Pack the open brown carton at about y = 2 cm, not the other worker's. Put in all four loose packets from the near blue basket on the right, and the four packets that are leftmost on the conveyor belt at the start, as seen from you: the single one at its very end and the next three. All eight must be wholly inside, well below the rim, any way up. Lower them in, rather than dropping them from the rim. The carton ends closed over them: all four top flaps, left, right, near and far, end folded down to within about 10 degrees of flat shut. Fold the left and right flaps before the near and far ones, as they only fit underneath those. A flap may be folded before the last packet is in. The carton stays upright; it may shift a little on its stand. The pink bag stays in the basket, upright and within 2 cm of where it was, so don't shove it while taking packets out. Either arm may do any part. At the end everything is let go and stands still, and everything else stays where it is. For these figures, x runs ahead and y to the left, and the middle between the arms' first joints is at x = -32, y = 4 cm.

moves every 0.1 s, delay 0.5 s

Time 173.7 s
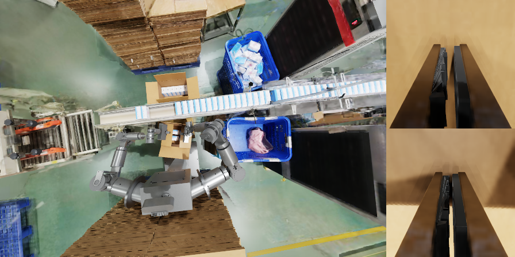C587 R473818248475597498512505599002e537678263 L434817253535593495489499401004e331764242

R493508497e493512501 L508508500501500504500
R496506496501500498500e498512504 L504505501500500505500
R498503495501501498500 L501503501501500506500
R501496496501500499540 L498496501501500504500
R505490498501500498540e509496503 L495490501500500503500
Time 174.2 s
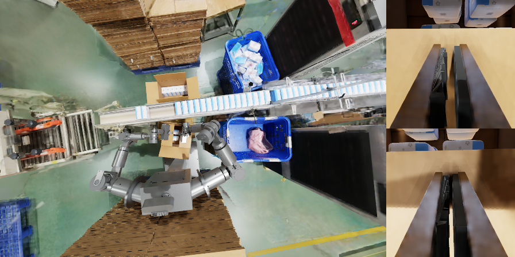C587 R467822248476597501513502599002e532682262 L440821252532594495489499401004e337764242

R506488498500500498540e512496505 L494488501
R505487498500500500540 L494488501500500502500
R506488499501500499525 L494488502
R506488499500500499509e510494502 L495487502500500502500
R506488499500500499500e512496504 L494488501500500503500
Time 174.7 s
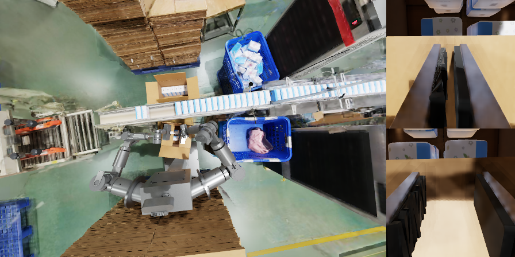C587 R468821246480598503513500599042e530683261 L439821252524597496489499401004e343761243

R506488499 L494488501
R503493499 L496493501
R500497494500500499500 L499494504501500501500
R500498488 L500492506501500502500
R500499486499500498500e498505501 L500491506
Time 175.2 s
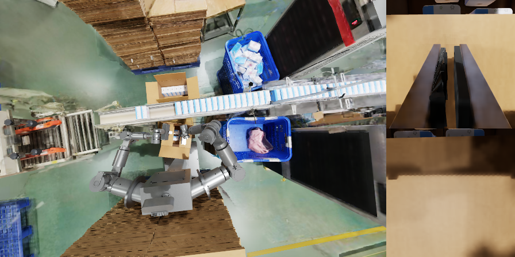C587 R472814245482598503513499599087e534679261 L435814253519598496488498401004e343756245

R500499487e499508504 L500491506501500502500
R498498487499500499500 L500491506
R499498487 L500491506500500502500
R499499486499499499500 L499491507
R500499486499499498500e498507502 L500491507501500501500
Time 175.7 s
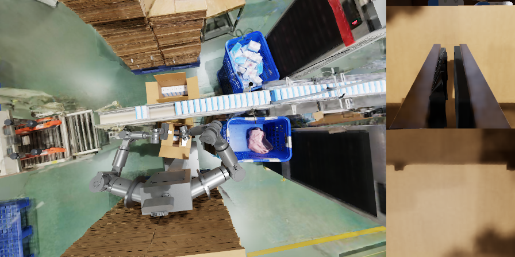C587 R472812241484599503513499599087e534677261 L435810255518598497489499401004e344753246

R500498487e499508503 L500491506501500502500
R499498487499500499500 L500492506
R499499487 L500491506501500501500
R499499486499500499500 L500490506
R499498486499499498500e498508502 L500491506501500501500
